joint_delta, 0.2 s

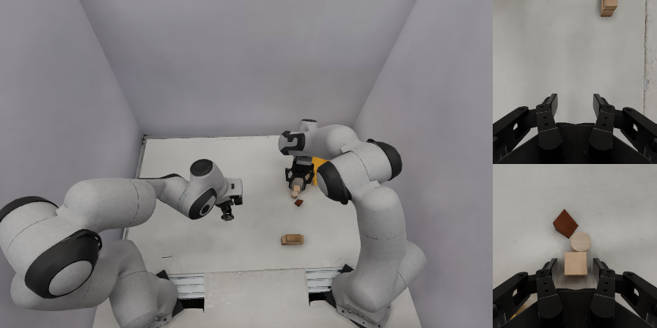R joints -17 35 -20 -113 25 114 141, 461 -221 30, -49 8 -87, 17 99 0, 48. L joints -4 -19 22 -161 -5 152 9, 288 89 172, 1 -22 -97, -100 -1 0, 50. Camera -151 49 1168, 55 -2 -84, -3 -100 1

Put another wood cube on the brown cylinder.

R500499499503500497502501 L500500500500500500500501
